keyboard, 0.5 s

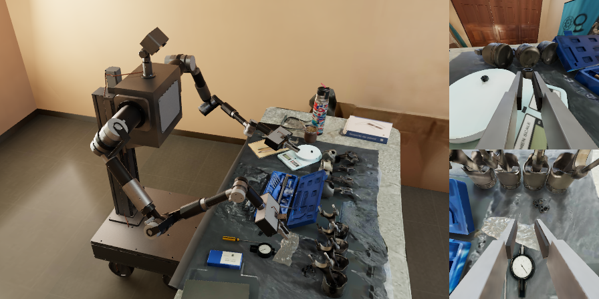R 240 1174 1129, 61 78 -12, -19 0 -98, 21. L 387 1232 1796, 77 23 -60, -61 0 -79, 11. Base. Head 0 43. Camera 1304, 0 56 83, 100 0 0

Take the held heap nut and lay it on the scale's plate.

L> d57 f14 w74 q12 j1 x5
